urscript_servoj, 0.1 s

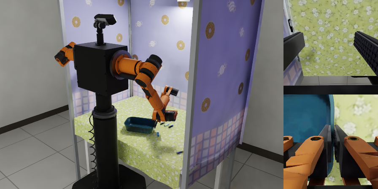R joints 129 -93 -106 -66 23 105 -6, 407 -109 42, -10 22 -97, 42 -87 -25, 3. L joints -119 -89 105 -111 -12 139 -20, 456 387 233, 1 0 -100, -2 -100 0, 72. Camera -993 -1146 938, 72 60 -34, 64 -77 0
servoj([2.2510, -1.6245, -1.8538, -1.1488, 0.3979, 1.8409, -0.0971]) # right
rq_move(243) # right
servoj([-2.0818, -1.5490, 1.8276, -1.9409, -0.2128, 2.4185, -0.3574]) # left
rq_move(3) # left

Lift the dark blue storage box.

servoj([2.2540, -1.6245, -1.8494, -1.1596, 0.4010, 1.8564, -0.0958]) # right
rq_move(252) # right
servoj([-2.0767, -1.5509, 1.8295, -1.9474, -0.2107, 2.4211, -0.3594]) # left
